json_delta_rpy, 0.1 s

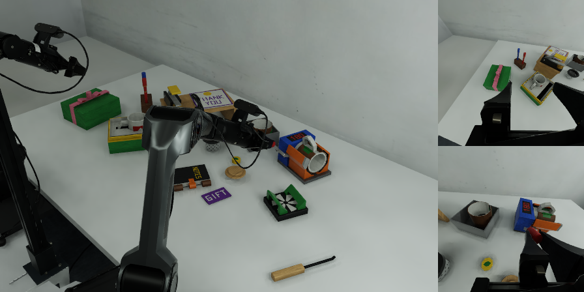R 529 -134 103, 84 -23 -50, -17 -97 17, 19. L 250 360 261, 79 21 -57, 24 -97 -1, 82. Camera -274 -748 738, 60 59 -54, 70 -71 -1

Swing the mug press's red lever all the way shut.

{"right": {"position": {"x": 1.3, "y": -0.3, "z": 1.9}, "rotation": {"roll": 0.4, "pitch": 1.0, "yaw": 0.0}, "grip": 0.17}}
